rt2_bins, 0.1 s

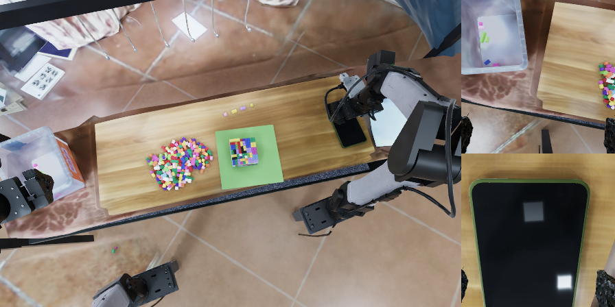R 256 -473 37, 7 -4 -100, -7 -100 4, 94. L 273 354 310, 47 0 -88, 1 -100 1, 94. Camera 64 8 811, 26 -10 -96, -36 -93 0

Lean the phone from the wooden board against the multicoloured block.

0 127 128 123 130 131 127 0 128 128 128 128 128 128 0
